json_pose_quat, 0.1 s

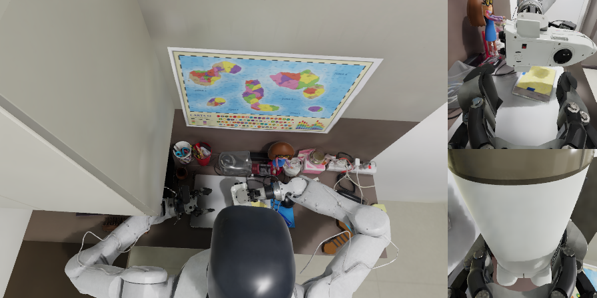R 346 -19 157, -20 96 -21, -14 18 97, 77. L 329 93 165, 22 -97 9, -98 -22 2, 71. Camera 68 41 1277, 41 1 -91, 6 -100 1
{"right": {"position": [0.346, -0.019, 0.157], "rotation": [0.034, 0.121, -0.768, -0.627], "gripper": 0.077}, "left": {"position": [0.329, 0.093, 0.165], "rotation": [0.468, 0.531, -0.414, 0.573], "gripper": 0.071}}

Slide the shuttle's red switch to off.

{"right": {"position": [0.344, -0.020, 0.157], "rotation": [0.010, 0.152, -0.785, -0.601], "gripper": 0.036}, "left": {"position": [0.319, 0.129, 0.163], "rotation": [0.467, 0.533, -0.415, 0.571], "gripper": 0.105}}
